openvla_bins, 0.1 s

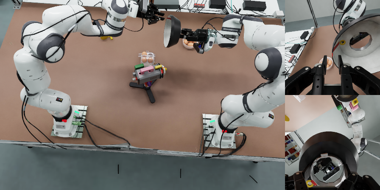R 211 -366 1109, -99 -4 -12, 7 61 -79, 78. L 117 -466 1105, 93 9 36, -1 98 -21, 27. Camera 1276, 1 -36 -93

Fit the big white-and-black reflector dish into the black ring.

128 128 128 128 128 128 109 133 128 130 127 128 128 78
